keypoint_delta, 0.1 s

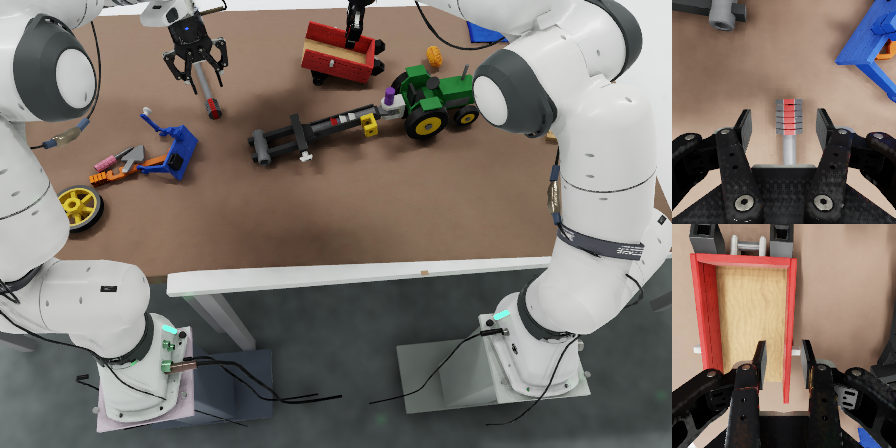R 35 773 870, -15 99 -2, -3 -2 -100, 33. L -300 823 769, 14 93 -35, -93 1 -36, 58. Camera 914, 0 90 44, 100 0 0

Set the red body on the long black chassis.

R494525487514501511508503502 L500500500496500498504500501
